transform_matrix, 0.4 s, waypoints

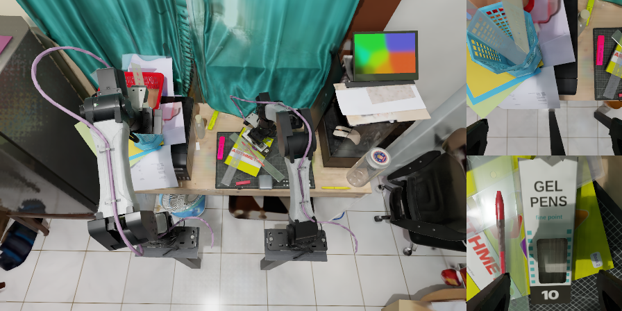R 450 -113 83, 9 9 -99, 72 -69 0, 63. L 274 271 436, 46 2 -89, 2 -100 -1, 90. Camera -154 3 1081, 46 0 -89, 2 -100 1
right matrix: 0.687 0.722 0.089 0.450 0.716 -0.692 0.086 -0.113 0.124 0.004 -0.992 0.083; gripper: 0.063
left matrix: 0.888 0.018 0.460 0.274 0.013 -1.000 0.016 0.271 0.460 -0.008 -0.888 0.436; gripper: 0.090

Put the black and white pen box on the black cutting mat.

right matrix: 0.692 0.718 0.080 0.449 0.713 -0.696 0.082 -0.113 0.114 0.001 -0.993 0.040
left matrix: 0.888 0.018 0.460 0.274 0.013 -1.000 0.015 0.271 0.460 -0.008 -0.888 0.436
